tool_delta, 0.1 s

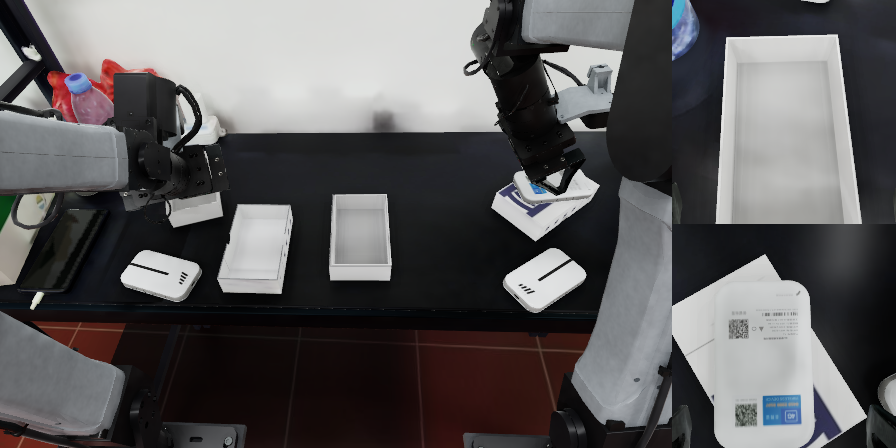R 286 422 459, 50 87 2, 7 -2 -100, 85. L -256 443 473, -18 73 66, 96 0 26, 97. Camera 519, -3 76 65, 100 4 0

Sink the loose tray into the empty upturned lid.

R504491527500499499500 L497499521502502498501
